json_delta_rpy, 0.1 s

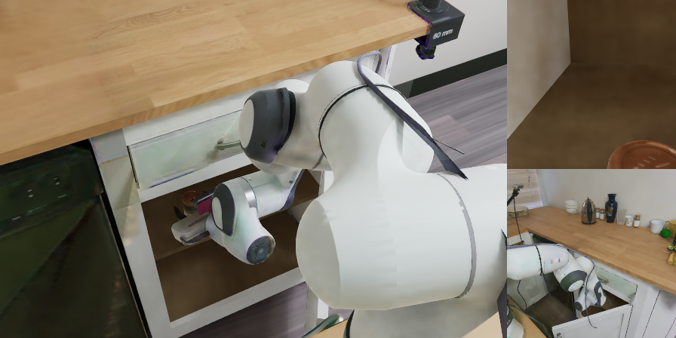R 675 27 -458, 89 15 -43, 16 -99 -1, 79. Camera -171 270 595, 61 -30 -73, -45 -89 0

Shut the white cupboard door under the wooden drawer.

{"arm": {"position": {"x": -5.4, "y": -1.1, "z": 2.0}, "rotation": {"roll": -0.3, "pitch": 0.3, "yaw": 0.5}, "grip": 1.00}}
